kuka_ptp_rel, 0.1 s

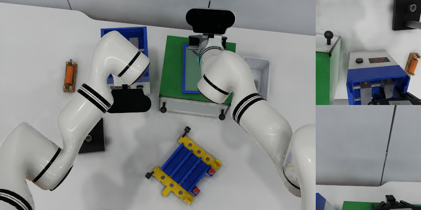R joints 80 110 -143 -30 44 40 60, 600 -58 144, 67 5 -74, 8 -100 0, 0. L joints -69 -120 84 46 -2 -83 140, 506 157 135, 38 21 -90, -20 97 13, 26. Camera 115 3 1025, 31 4 -95, 12 -99 0

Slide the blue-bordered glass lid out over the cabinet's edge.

R: PTP_REL {A1 0.00, A2 0.69, A3 0.03, A4 1.35, A5 0.08, A6 -0.82, A7 -0.38}
L: PTP_REL {A1 0.22, A2 0.28, A3 -0.08, A4 2.38, A5 -0.11, A6 -2.18, A7 0.22}
L: GRIP(27.0)
